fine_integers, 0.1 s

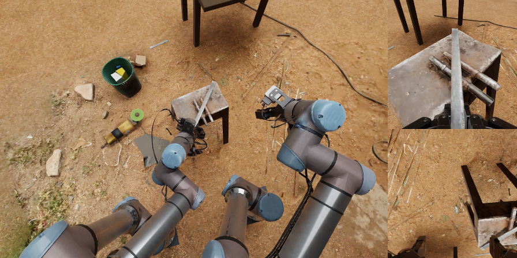R 370 -314 208, 48 -1 -88, -3 100 -2, 88. L 438 -35 28, 56 -41 -72, -59 -81 0, 20. Camera 128 50 930, 31 -8 -95, -25 -97 0
36975,-31417,20786,-482,26440,-208,8758,43757,-3455,2758,25855,-8430,10434,1992

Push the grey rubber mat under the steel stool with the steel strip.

36976,-31418,20787,-482,26440,-208,8760,43758,-3468,3323,25852,-8448,10441,1
